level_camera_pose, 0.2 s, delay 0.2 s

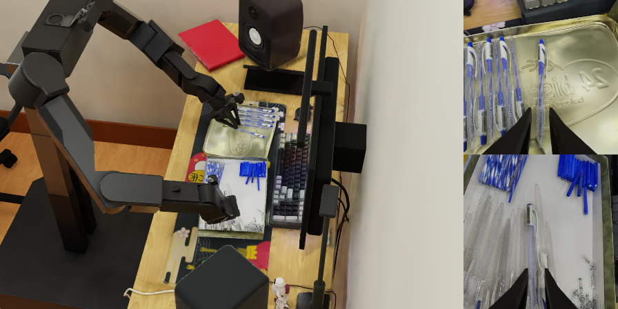R -11 1692 1321, 24 77 59, 94 -34 7, 17. L 15 1699 1700, 60 76 -25, -39 0 -92, 20. Camera 1726, 0 74 68, 100 0 0
R497923580524577559594466507017 L504925675560576475461500408020

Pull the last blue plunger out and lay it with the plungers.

R493912581529574561593463501018 L504928674559577475460501408020
